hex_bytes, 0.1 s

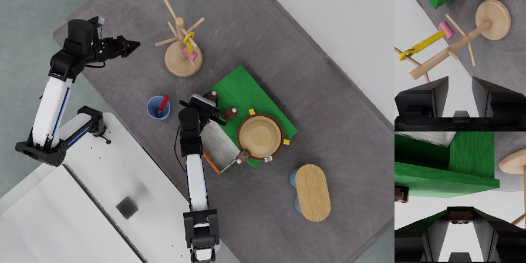R 49 1151 248, 41 49 77, -89 3 46, 34. L -194 996 378, 71 59 39, -68 71 17, 34. Camera 1286, 0 99 11, 100 0 0

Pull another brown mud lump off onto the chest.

81E80E80B81E7F480AB028008008008008008009AF
